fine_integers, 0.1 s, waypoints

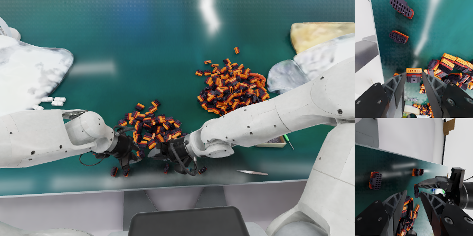R 279 84 85, -1 81 -59, 0 59 81, 31. L 292 141 68, 3 -40 -92, 97 23 -7, 32. Camera 85 10 713, 48 -3 -88, -6 -100 0
27941,8439,8548,-22,-27959,-14188,3073,29230,14080,6807,17384,22419,-4409,3218

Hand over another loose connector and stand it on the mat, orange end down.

27930,8467,8543,32,-27997,-14164,3052,27744,12853,6733,18576,21186,-4480,2206
